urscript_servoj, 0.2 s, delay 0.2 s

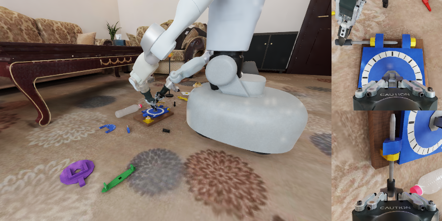R joints -35 69 -28 57 -89 12 -14, 544 -59 44, 53 37 -76, 17 84 52, 16. L joints 21 -66 37 -54 6 3 55, 441 61 59, -9 -45 -89, -98 18 0, 14. Camera -126 840 474, 47 -78 -41, -86 -52 0
servoj([-0.6121, 1.2110, -0.4873, 0.9972, -1.5539, 0.2126, -0.2382]) # right
rq_move(215) # right
servoj([0.3743, -1.1453, 0.6458, -0.9487, 0.1093, 0.0462, 0.9624]) # left
rq_move(220) # left

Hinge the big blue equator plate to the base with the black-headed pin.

servoj([-0.6361, 1.2019, -0.4904, 1.0337, -1.5559, 0.2011, -0.2519]) # right
rq_move(255) # right
rq_move(255) # left
